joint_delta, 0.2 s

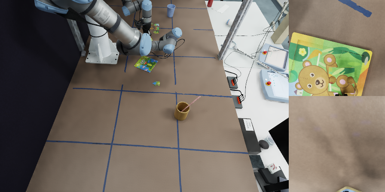R joints 34 -22 27 -38 150 114, 432 93 19, -52 40 -75, -60 -80 0, 0. L joints -25 -116 -101 -96 -107 78, 353 178 37, 0 0 -100, -49 87 1, 10. Camera 408 -1134 1004, -3 57 -82, 100 5 0

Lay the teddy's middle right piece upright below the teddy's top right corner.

R500497500498499499501 L467566497445476295490
